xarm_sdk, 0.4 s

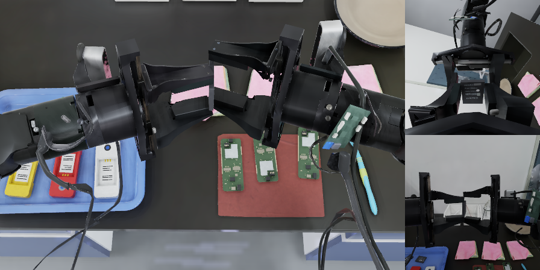R 251 -19 421, 36 93 -10, 30 -1 95, 56. L 227 5 429, 32 -94 -10, -29 1 -96, 33. Camera 5 -2 854, 38 1 -93, 0 -100 -1
right.set_servo_cartesian([250.7, -19.2, 421.4, 96.0, -16.3, 157.0])
right.set_gripper_position(563)
left.set_servo_cartesian([227.1, 4.6, 429.4, -96.1, -15.7, -159.6])
left.set_gripper_position(330)

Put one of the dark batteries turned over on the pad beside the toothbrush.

right.set_servo_cartesian([250.7, -19.2, 421.4, 95.9, -16.1, 157.0])
right.set_gripper_position(0)
left.set_servo_cartesian([227.1, 4.6, 429.4, -96.1, -15.7, -159.5])
left.set_gripper_position(0)
